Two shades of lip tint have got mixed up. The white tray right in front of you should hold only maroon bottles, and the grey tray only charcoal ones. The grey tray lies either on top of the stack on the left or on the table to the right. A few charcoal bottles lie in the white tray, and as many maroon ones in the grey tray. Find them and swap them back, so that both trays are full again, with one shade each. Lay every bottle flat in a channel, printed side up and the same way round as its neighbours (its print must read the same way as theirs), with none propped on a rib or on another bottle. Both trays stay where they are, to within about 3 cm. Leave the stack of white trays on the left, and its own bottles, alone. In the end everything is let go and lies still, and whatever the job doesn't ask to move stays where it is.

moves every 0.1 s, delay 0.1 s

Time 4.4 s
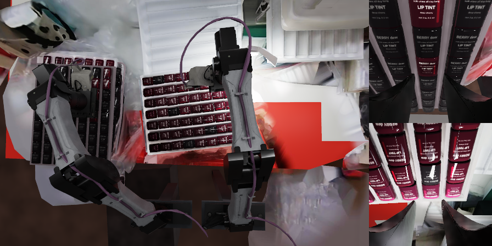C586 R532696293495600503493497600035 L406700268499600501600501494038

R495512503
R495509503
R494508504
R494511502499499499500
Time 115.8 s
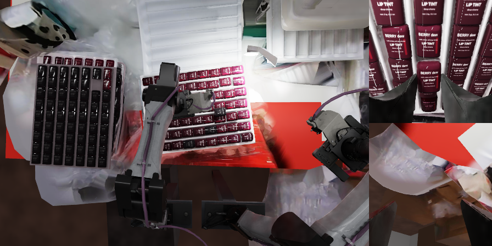C586 R601666232496600501571502571087 L485701271522597496510494401030

L504514499496499500500
L500518499495499500500
L497521499494499501500
L497516500496499500500
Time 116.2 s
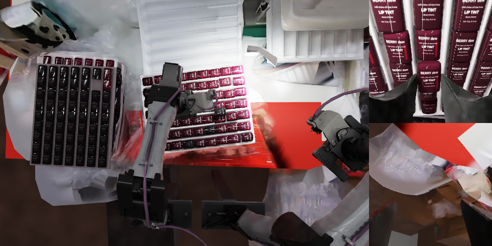C586 R601666232496600501571502571087 L486702271522597496510494401030

L498507502499499500500
L498505502499499500514
L498505501499499500507
L497505501
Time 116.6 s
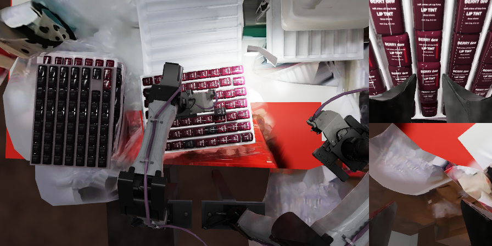C586 R601666232496600501571502571087 L486703271522597496510494401037

L498505501
L498505500
L498505500
L498505500
L499497501501499500500
L499489503503499499500
L499486502503499499500
L499482500503500499500
L499477500505500499500
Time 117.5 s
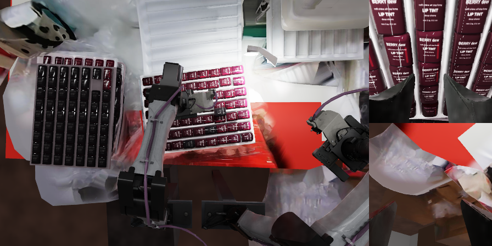C586 R601666232496600501571502571087 L486702271522597496510494401038

L499473502506500499500
L499470505507499499500
L500470507508500499500
L505473500507500500509
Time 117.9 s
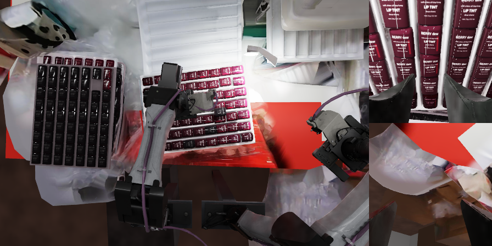C586 R601666232496600501571502571087 L486697271523597500510498400038

L509474492507500501509
L512481477505500502505
L515490464501500503500
L512496469500500504500
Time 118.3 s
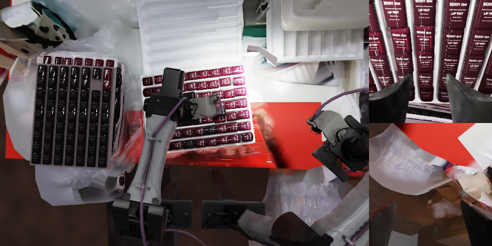C586 R601666232496600501571502571087 L489692267523597504509502400045

L509498469501499504495
L507499466502498505495
L506498464502498505491
L506500466503498504493
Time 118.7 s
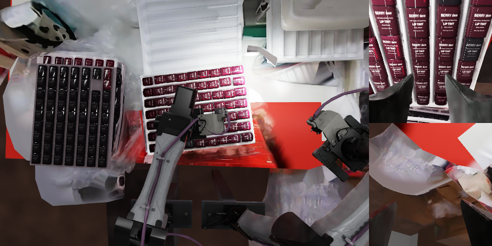C586 R601666232496600501571502571087 L493693255521598503508501400040

L503504469503498504500
L501506470501498504500
L500503480501498504500
L500505489501499504500
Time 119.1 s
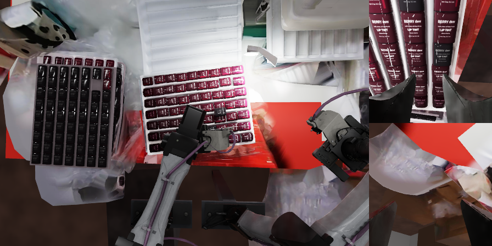C586 R601666232496600501571502571087 L496695244519598503508502400035

L501508495501499503500
L501510495501499503500
L500510495500499503500
L500509495499500503500
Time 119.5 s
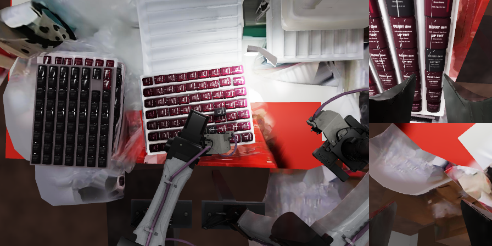C586 R601666232496600501571502571087 L497698242518598504509502400035

L500509497499500503500
L500510497499500504500
L499512497499500504500
L499513496498500504500
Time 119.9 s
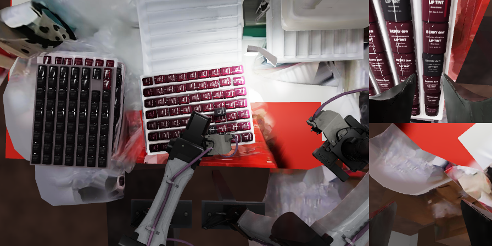C586 R601666232496600501571502571087 L498699242518598504509502400035

L498510497498500504500
L497507497498500504500
L497505498499500503500
L497505498499500503500
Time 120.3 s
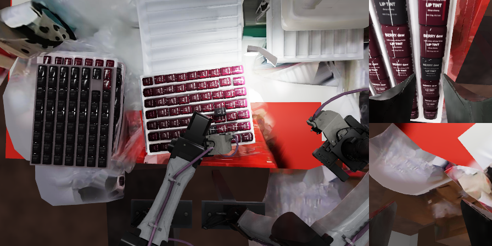C586 R601666232496600501571502571087 L498701241517598503510501400035

L497505498499501503500
L497505499499501503500
L498504499500501503500
L499503499
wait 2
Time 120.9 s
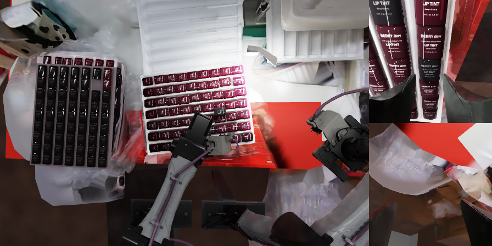C586 R601666232496600501571502571087 L497702241515599502509501400035

hold
hold
hold
L501504501499500500500
L502508501498500500500
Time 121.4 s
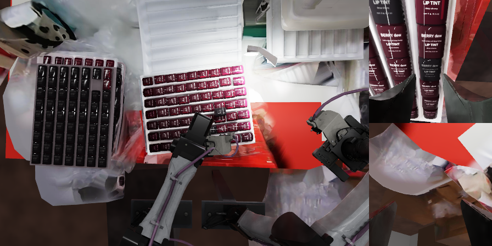C586 R601666232496600501571502571087 L497702241514599503509501400035

L501507501
L501506499498500501500
L500506499498500501500
L500506499497499501500
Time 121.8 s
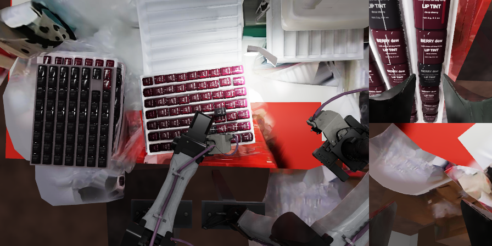C586 R601666232496600501571502571087 L497705241513599500509499400035

L500507498497499501500
L499509497496499501500
L500507498497499501500
L500505499
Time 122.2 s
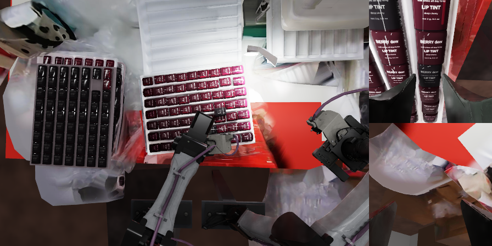C586 R601666232496600501571502571087 L497705241513599500509499400035

L500505498
L500505499
L500505498
L500505499
L500505499
L500505498
L500505498
L500505498
L500505498
L500505499
L500505498
L500505498
L500505498
L500505498497500500495
L500505498497500500495
